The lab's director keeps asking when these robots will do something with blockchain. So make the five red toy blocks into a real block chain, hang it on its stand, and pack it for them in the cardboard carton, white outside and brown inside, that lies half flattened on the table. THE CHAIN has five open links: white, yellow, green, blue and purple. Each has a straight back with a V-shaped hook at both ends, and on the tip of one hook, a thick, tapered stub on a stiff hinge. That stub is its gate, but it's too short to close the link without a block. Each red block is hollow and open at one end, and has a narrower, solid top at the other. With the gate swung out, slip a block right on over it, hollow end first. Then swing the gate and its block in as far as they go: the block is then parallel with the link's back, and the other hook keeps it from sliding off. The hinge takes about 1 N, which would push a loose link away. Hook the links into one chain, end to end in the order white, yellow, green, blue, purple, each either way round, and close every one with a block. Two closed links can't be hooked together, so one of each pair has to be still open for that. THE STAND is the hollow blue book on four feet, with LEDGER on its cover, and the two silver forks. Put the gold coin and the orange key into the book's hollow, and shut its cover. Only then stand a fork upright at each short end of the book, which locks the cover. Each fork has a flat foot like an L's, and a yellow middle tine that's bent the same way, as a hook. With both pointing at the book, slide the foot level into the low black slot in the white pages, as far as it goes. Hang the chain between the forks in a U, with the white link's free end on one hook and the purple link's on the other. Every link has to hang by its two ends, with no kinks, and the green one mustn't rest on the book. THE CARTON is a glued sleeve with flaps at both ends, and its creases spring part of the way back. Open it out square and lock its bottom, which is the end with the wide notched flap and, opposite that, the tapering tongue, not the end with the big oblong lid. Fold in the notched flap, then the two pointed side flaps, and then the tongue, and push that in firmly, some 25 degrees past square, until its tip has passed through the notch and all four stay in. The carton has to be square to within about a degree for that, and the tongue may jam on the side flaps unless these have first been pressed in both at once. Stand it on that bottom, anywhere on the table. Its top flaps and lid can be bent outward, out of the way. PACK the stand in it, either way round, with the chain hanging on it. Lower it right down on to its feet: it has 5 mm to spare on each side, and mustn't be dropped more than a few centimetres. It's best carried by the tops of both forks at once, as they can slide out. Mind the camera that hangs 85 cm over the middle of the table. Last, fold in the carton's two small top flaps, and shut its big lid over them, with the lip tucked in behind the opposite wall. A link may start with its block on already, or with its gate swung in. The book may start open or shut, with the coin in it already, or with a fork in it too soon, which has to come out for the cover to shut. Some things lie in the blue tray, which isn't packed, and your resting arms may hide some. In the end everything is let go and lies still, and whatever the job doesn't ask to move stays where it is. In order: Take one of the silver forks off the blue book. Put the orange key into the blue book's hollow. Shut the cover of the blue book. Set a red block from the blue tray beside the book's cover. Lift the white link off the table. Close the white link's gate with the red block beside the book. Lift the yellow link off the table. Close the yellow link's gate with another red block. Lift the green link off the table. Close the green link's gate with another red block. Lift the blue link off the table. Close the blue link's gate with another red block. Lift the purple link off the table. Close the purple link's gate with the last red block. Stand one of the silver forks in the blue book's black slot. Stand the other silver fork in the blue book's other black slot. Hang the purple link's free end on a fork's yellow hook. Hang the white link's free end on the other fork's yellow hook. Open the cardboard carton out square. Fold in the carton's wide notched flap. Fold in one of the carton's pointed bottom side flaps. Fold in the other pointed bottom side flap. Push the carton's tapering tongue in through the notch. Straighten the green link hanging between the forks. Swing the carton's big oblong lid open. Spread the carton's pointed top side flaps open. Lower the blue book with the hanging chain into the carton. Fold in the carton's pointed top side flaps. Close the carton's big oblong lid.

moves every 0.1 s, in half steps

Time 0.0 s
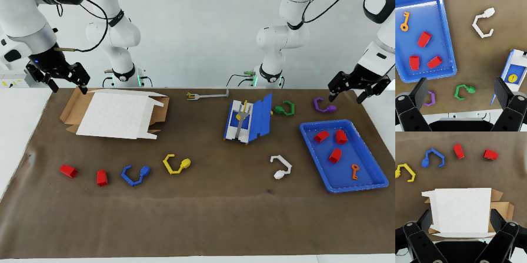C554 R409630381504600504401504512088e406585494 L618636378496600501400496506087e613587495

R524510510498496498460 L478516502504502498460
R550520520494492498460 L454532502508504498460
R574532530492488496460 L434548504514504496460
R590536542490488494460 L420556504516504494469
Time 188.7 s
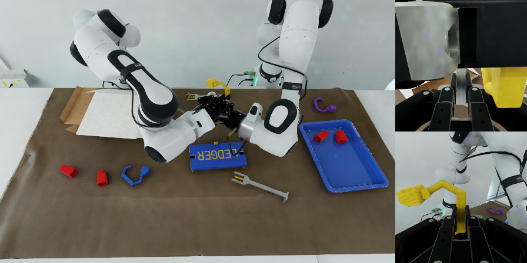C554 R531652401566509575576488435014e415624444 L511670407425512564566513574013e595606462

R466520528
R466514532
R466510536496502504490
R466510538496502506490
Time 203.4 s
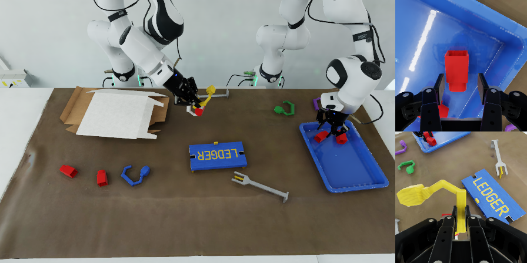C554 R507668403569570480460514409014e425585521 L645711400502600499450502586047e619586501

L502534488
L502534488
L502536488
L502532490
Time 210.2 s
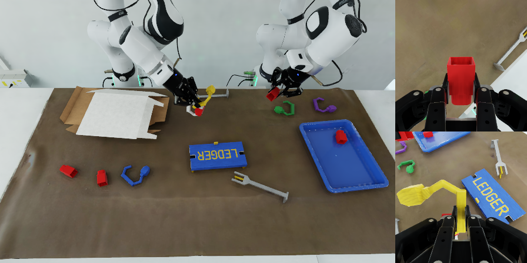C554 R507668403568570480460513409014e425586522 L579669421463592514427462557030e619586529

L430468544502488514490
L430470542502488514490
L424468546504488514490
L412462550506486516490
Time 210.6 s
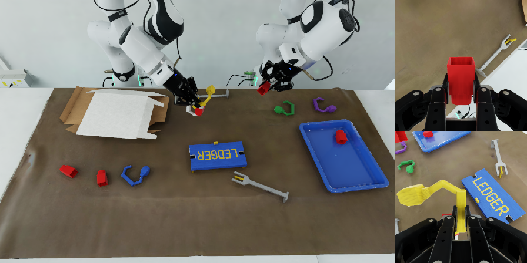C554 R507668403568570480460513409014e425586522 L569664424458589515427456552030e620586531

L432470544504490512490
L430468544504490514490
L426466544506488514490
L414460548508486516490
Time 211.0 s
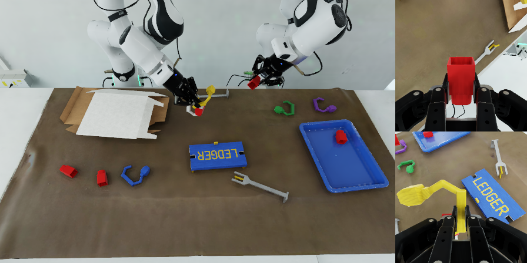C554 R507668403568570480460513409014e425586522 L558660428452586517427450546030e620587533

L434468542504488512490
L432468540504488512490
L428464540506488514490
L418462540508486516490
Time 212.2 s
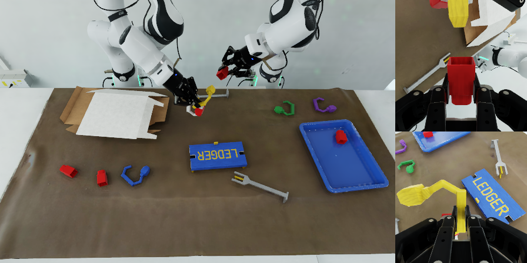C554 R507668403568570480460513409014e425586522 L528655436436574521431433526030e618586530

L458530486504490508490
L464524488502492506490
L468520488500492506490
L472518490500492506490
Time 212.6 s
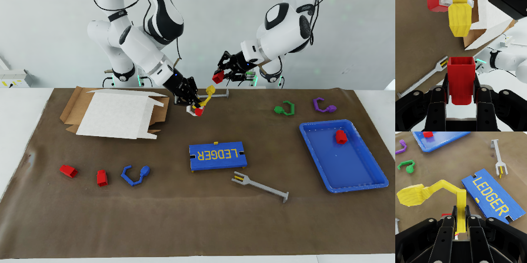C554 R507668403568570480460513409014e425586522 L524659434435573522431431523030e617585527

L472518490500492506490
L472518490500494506490
L474518490500494506490
L478514492500494504490
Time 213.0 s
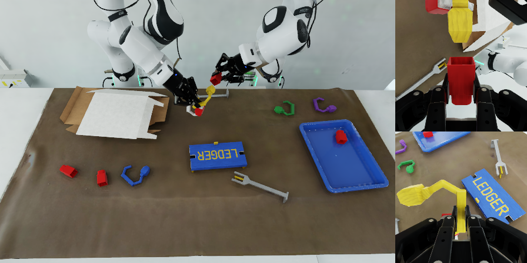C554 R507668403568570480460513409014e425586522 L522660434434572522432430521030e616585525

L482510492498496504490
L486508494498496504490
L486504494496496504490
L486504494496496504490
L486504494496496504490
L486504494496496504490
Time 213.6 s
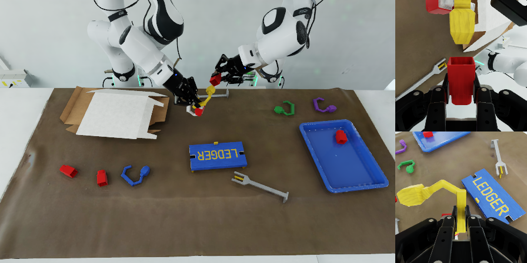C554 R507668403568570480460513409014e425586522 L521661434434571522432430521030e616585525

L486504494496496504490
L490506496
L494508498
L500506500
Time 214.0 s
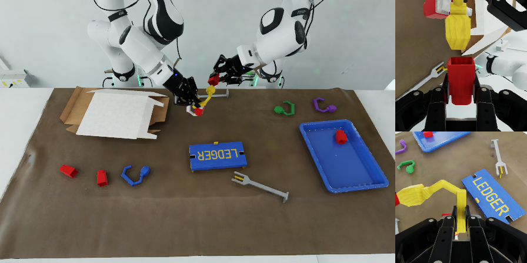C554 R507668403568570480460513409014e425586522 L520661433432571520432429520030e616585524

L502504500
hold
hold
hold
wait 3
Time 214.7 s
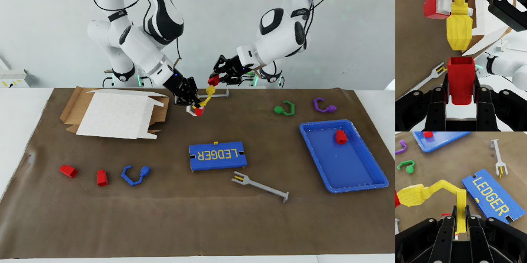C554 R507668403568570480460513409014e425586522 L520661433432571520432429520030e616585524

hold
hold
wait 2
L500500492500502500490
L498500486500506500490
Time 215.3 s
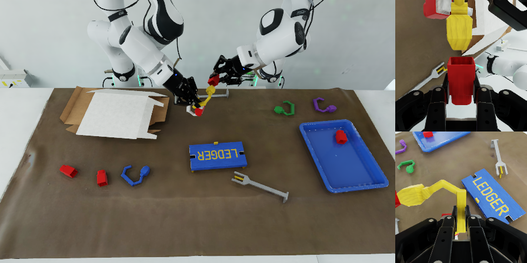C554 R507668403568570480460513409014e425586522 L520661433432571520433429521030e615585524

L498500482500506498490
L496500478500506498490
L496498472
L498498474
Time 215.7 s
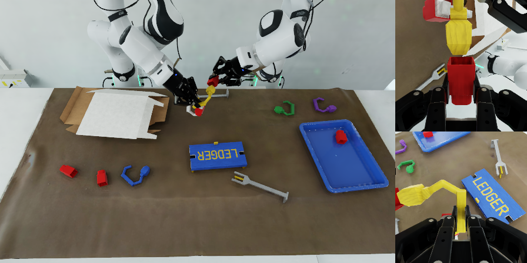C554 R507668403568570480460513409014e425586522 L519662431432571520433429523030e615585522

L498496472
L498496472
L498496476
L500496480
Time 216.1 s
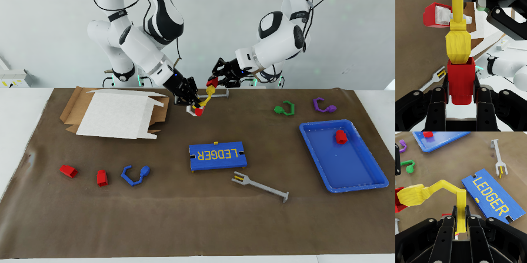C554 R507668403568570480460513409014e425586522 L518662429432571521433429523030e614585520

L502498484
L504498488
L506496490
L506496490
L506496490
L506496490
L506496490
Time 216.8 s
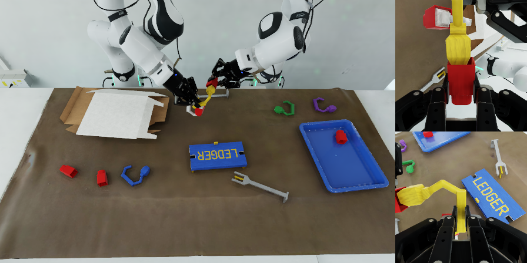C554 R507668403568570480460513409014e425586522 L518662428432571520433429523030e613585519

L506498492
L506500496
L504500498
hold
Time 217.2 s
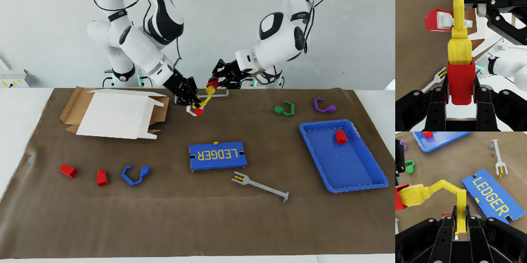C554 R507668403568570480460513409014e425586522 L518662427433571522433430524030e613584518

hold
hold
L502500504
L502500504
L502498504
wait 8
L498498498
L498498492
L496498488
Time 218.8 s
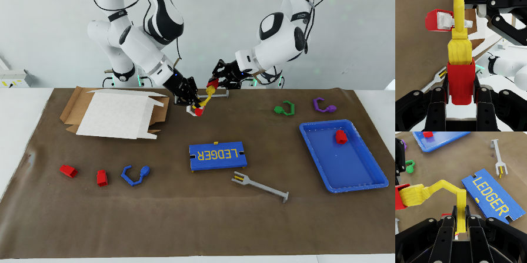C554 R507668403568570480460513409014e425586522 L519661427433571522433430524030e613584518

L494500484
L492500476
L488502470
L486502464
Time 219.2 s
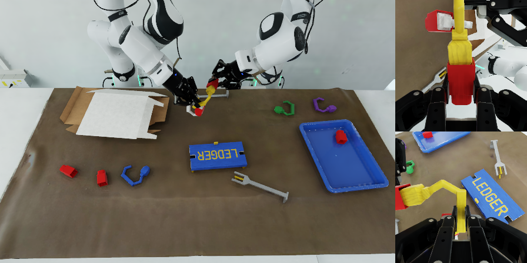C554 R507667403568570480460513409014e425586522 L518661426433571522433430524030e612584517

R500502504 L486502462
R500504504 L488502462
R500504504 L488502464
R500504504 L488502466
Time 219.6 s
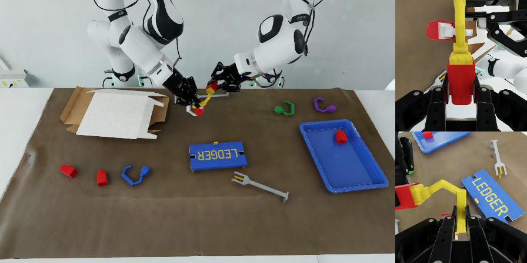C554 R507667403568570480460513409014e425586522 L517661423433571522433430524030e611584514

R500504504 L488502470
R500504504 L492502476
R500504504 L492502480
L494504486
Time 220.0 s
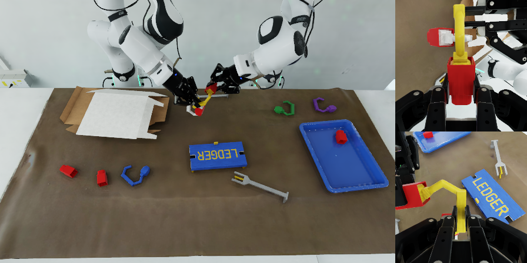C554 R507667403569570480460514409014e425586522 L516661421433571522433430524030e610584512

L496504488
L496504490
L496504490
L496504490
L496502490
L496502488
L496500488
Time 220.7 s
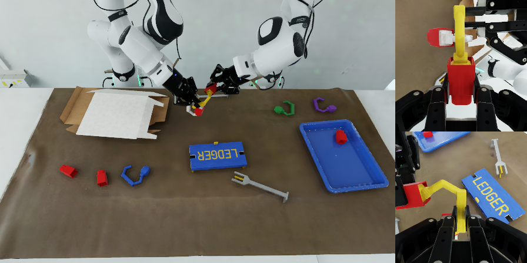C554 R506668403568570480460514409014e425586522 L516662421434571523433430523030e610585511

L498500488
L498498490
L498498490
L498498490
L498498490
L498500490
L498500490
L498500490
L498500490
L498500490
R502502506506504498490 L498500492494494502490
R502504510512510496490 L496502494490490504490
R500508516520520494490 L496504496482482506490
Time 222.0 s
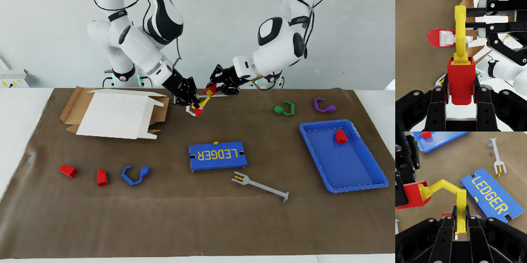C554 R506668403568570479457515411014e425586522 L516662420434571522433430524030e610585511

R500510522526526492490 L494506498476476508490
R504508530532530488490 L494504504472470510490
R508506536534532486490 L498500508468468512490
R512502542536534484490 L500498510466466514490
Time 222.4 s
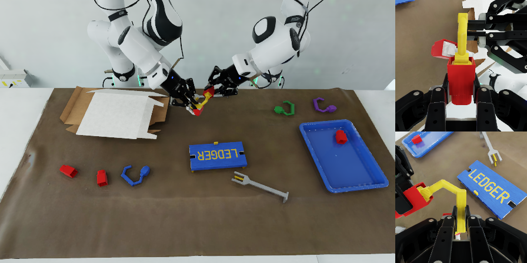C554 R504670404567571478445528421014e426586524 L514664418430571507431431522030e611584516

R516502546538534484490 L502496512464468514490
R518502548538534484490 L504496514464468512490
R520500548538534482490 L504496514466470512490
R520500548538534482490 L506496512466470512490
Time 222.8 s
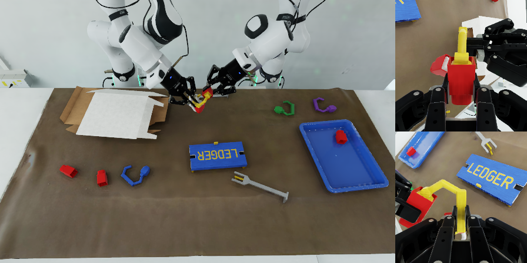C554 R504671408567571477434543439014e427587528 L512665417427567486432430522030e613585524

R520500546536532484490 L508494512468472510490
R520498540528522486490 L510494514474478508490
R522496538526522486490 L512492512476480506490
R524496538528522486490 L512492510476482506490
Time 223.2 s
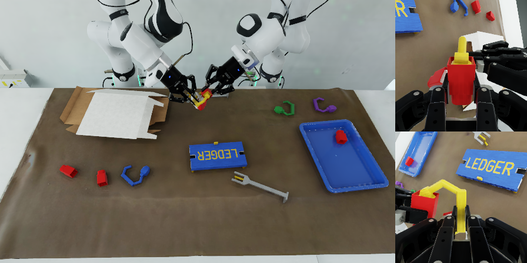C554 R504672411567571477428553455014e427588532 L511665417427562470432430521030e614585526

R524496534524518486490 L514492510478484506490
R522496534524518488490 L514492512480484504490
R522496532522518488490 L512494512480484504490
R518498528518514490490 L512494510484488502490
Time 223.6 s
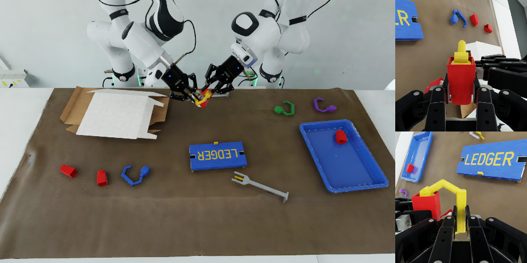C554 R505672413567571477426559467014e427588534 L511665417428557460433429521030e614585527

R518496524514508490490 L512494510488494500490
R518494518510504492490 L512492506492496498490
R518494516508504492490 L512492504492498498490
R518494516508504492490 L514492504492498498490
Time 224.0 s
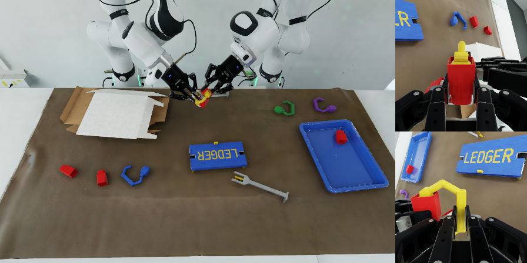C554 R505672414567571477426559469014e427588534 L511666418428556459432429521030e614585527

R518494516508504492490 L514492504492498498490
R518494516508504492490 L514492504492498498490
R518494516508502492490 L514492504492498498490
R518494516508502492490 L514492504492498498490
R518494516508502492490 L514492504492498498490
R518494516508502492490 L514492504492498498490
R518494516508502492490 L514492504492498498490
R518494516508502492490 L514492504492498498490
R518494516508502492490 L514492504492498498490
R518494516508502492490 L514492504492498498490
R518494516508502492490 L514492504492498498490
R518492516508502492490 L514492504492498500490
R518492516508502492490 L514492504492498500490
R518492516508502492490 L514492504492498498525
R518492514508502492490 L512492504492498498525
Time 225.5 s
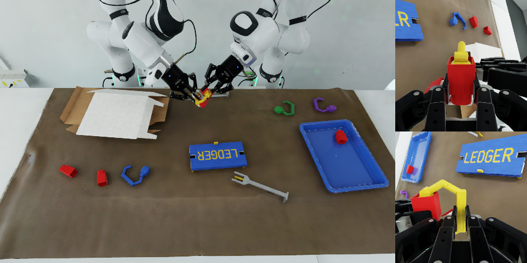C554 R505672414567571478426560469014e427588535 L511665418428556458433429522034e614585527

R518492514508502492490 L514492504494498498525
R514492508506504494490 L512494506494498498517
R506490498504508494490 L514502510
R504488494504508494490 L512504512
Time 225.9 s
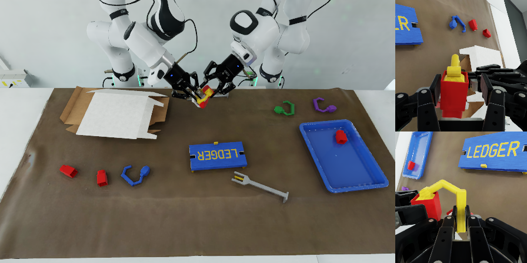C554 R507673417567571480427560469014e427588535 L511664417428555457433429522055e614585527

R504486492504508494490 L512504514
R504486492502508494490 L512506514
R504486492502508494490 L512506514
R504486492502508494490 L512506514
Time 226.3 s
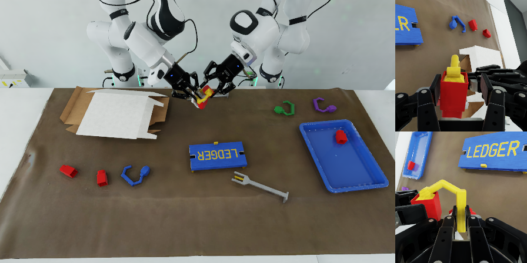C554 R507673417567571480427560469014e427588535 L511664416428555457433429522055e614585527

R504486492502508494490 L512506514
R504486492502508494490 L512506514
R504488492502506494490 L512506514
R502490492502504496490 L510506516
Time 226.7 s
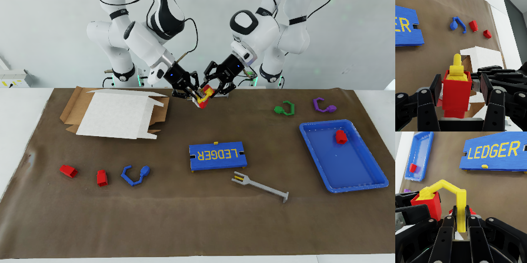C554 R507672417568570479427562471014e427589535 L511664416429555456432430522055e614585527

R500494494 L518498522
R500496494 L528490526
R500496494 L548476538
R500496494 L568466548
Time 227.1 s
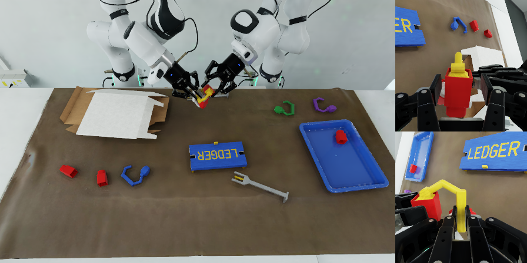C554 R507672417568570479427562471014e427589536 L513663417430556456431431523055e616586529

R500496494 L590466556504500496472
R500496494 L604472564506502496472
R500496494 L594486560508504496474
R500496494 L602506554510504492490
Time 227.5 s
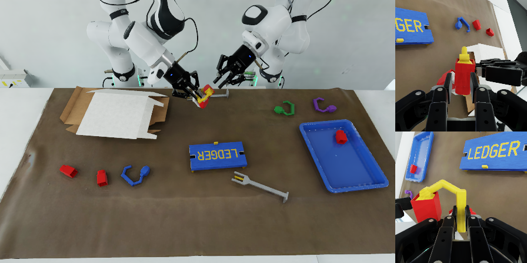C554 R507672417568570479427563472014e427589536 L524658422431558457429433524027e624590541

R500496494 L604524546514504486500
R500496494 L604532540514504484500
R500496494 L608540536516502482500
R500498496 L608544536516502480500
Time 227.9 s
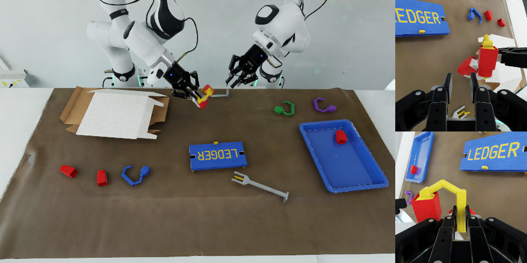C554 R507671416568570478427563472014e427589536 L537662425435566462425438523027e626595552

L608546536516502480500
R502500498498492498490 L608546536516502478500
R504500498496486498490 L608546536516502478500e476538564
R506502498494480498490 L606546538516502478500
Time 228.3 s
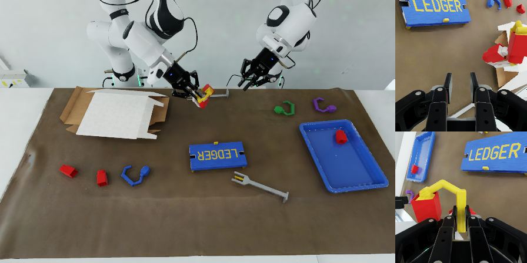C554 R507671416569569479428563470014e427589535 L550667427441574468419445522027e623598558

R508504494492474496490 L608548536516502478500
R510506492492468496490 L608548536516502478500
R512508490492464494490 L606548536516504478500
R514510488492462494490 L606548538516504478500
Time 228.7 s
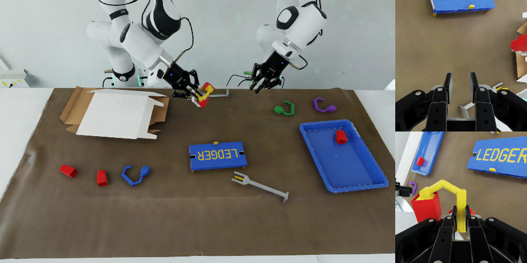C554 R508669416573567485434562458014e427588533 L564674429449582475414453519027e619599560

R514514486492460494490 L606548538514506478500
R514516486492458496490 L606546536514506478500
R514518486492458496490 L606546536514506478500e460508514
R512518486492458496490 L606548536516506476500e458504508
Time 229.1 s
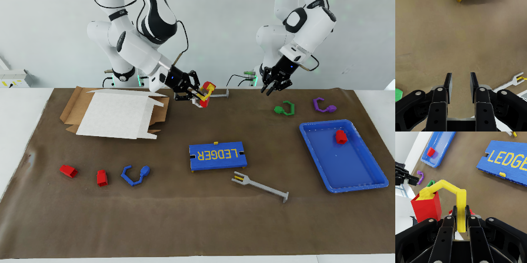C554 R509669415577564494444562444014e425586525 L578679431457588482410461519027e615599561

R512520488490458494490 L606550534516506476500
R512520488490458494490 L606550532516506476500
R510520490490458494490 L604552532518506478500
R510520490490458492490 L602556530520506478500
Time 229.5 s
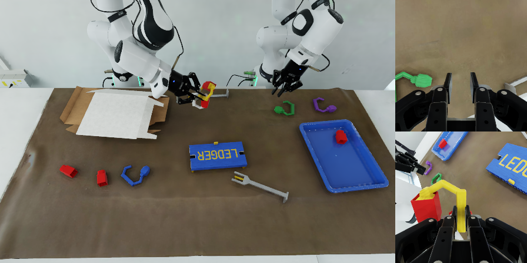C554 R511669414579561503457560432014e422585516 L592684434467593487407470520027e611598560

R510520490490458492490 L604558530522506478500
R510522490490458490490 L604558528522508478500
R510524490490458490490 L604556528524508478500
R512524488488458488490 L604552528524508478500
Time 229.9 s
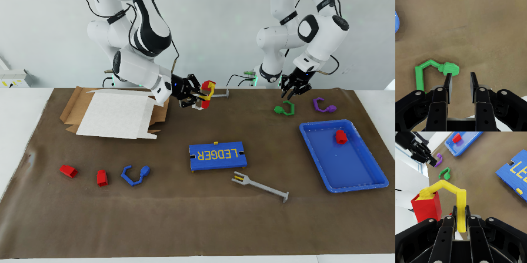C554 R512668413581557513473557422014e419584508 L606691436477597494405479522027e608596556

R512524488488456486490 L604548526524506478500
R510524490490460486490 L594542524522506482500
R510524490488458484490 L590538522522506482500
R510524490488456482490 L586536522520504484500
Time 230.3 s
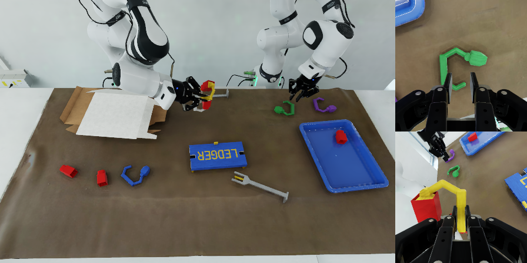C554 R514668413582552524491553415014e416585498 L618697438486599501404486524027e606593549

R510526492490462486490 L570530518518504486500
R510526490488460482490 L550520514514502490500
R512526490486456478490 L532514510510500494500
R512526490484452474490 L524508510508500496500
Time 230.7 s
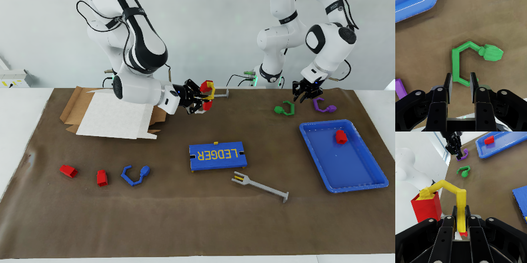C554 R515668412581547534511546412014e414588488 L622700439490599506404489524027e605591545

R514528488484450472490 L522506510506500496500
R514530486484452468490 L522506510506500496500
R516532486486452466490 L522506510506500496500
R518532488486452464490 L522506512506500496500
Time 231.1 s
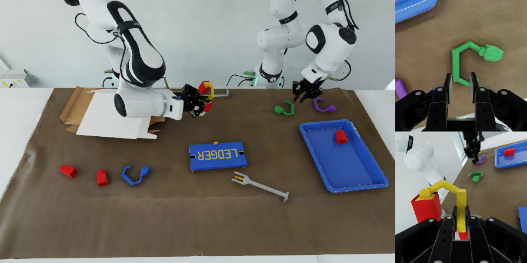C554 R516667410579538547535534413014e410593476 L623699439490599506404489525027e606591545

R522534488486452462490 L522506512506500496500
R524534488486454462490 L522506512506500496500
R526536490486456460490 L522506512506500496500
R526536490486458458490 L522506512506500496500
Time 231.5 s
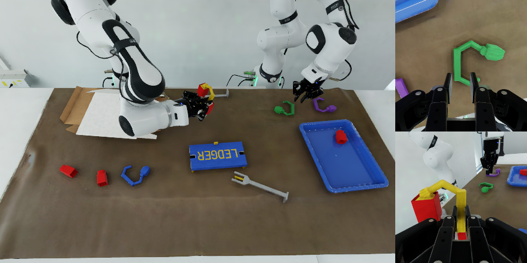C554 R517666409575528560557518420014e408601463 L624700439491599506404490525027e605591545

R526536490486460458490 L516506510506498498500
R526538492488462458490 L510506508
R526538492488462458490 L504504506
R524538494490466462490 L502502504
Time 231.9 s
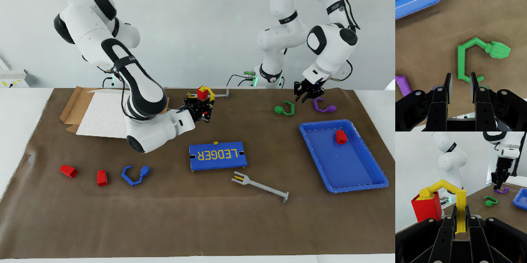C554 R519666407569518570571499430014e408611452 L625700440491599507403490524027e605590544

R522540494492470468490 L500500504
R520540496496478478490
R518542500498486488490
R514542504498490494490
